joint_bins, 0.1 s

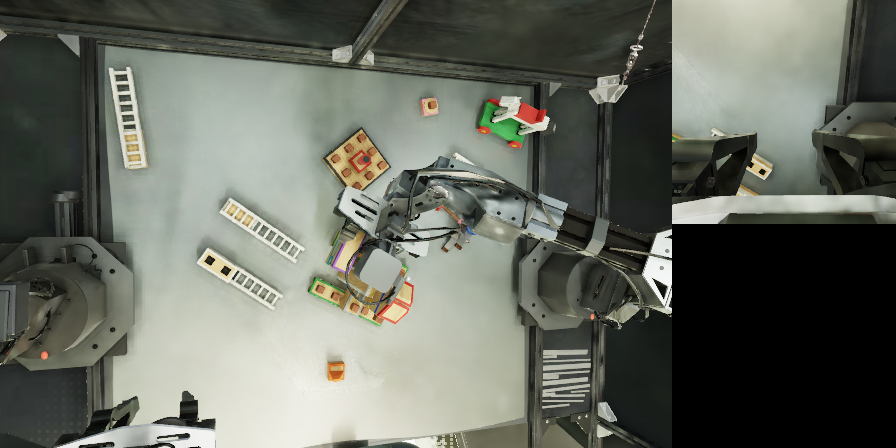R joints -23 27 -7 31 69 -96, 90 17 98, -43 26 -86, -46 -89 -4, 31. L joints -32 -30 35 -1 85 61, -98 296 195, -5 -1 -100, -1 100 0, 49. Camera 144 198 711, -3 -24 -97, 1 -97 24

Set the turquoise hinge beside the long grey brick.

128 128 129 128 127 128 0 128 128 128 128 128 128 234
